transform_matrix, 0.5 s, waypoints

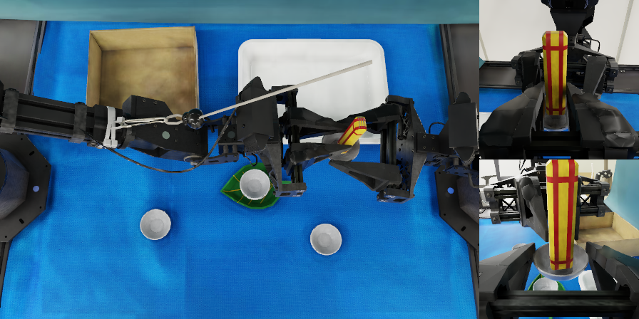R 31 -141 211, 10 100 0, 99 -10 -1, 53. L 31 -136 238, 6 -100 -2, -100 -6 -1, 21. Camera -167 5 798, 28 0 -96, 2 -100 0
right matrix: 0.007 0.995 0.100 0.031 -0.004 -0.100 0.995 -0.141 1.000 -0.007 0.003 0.211; gripper: 0.053
left matrix: -0.004 -0.998 0.057 0.031 -0.022 -0.057 -0.998 -0.136 1.000 -0.005 -0.021 0.238; gripper: 0.021

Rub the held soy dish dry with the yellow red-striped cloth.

right matrix: 0.007 0.995 0.101 0.032 -0.005 -0.101 0.995 -0.140 1.000 -0.007 0.004 0.211; gripper: 0.012
left matrix: -0.001 -0.998 0.056 0.030 -0.034 -0.056 -0.998 -0.134 0.999 -0.003 -0.034 0.229; gripper: 0.000
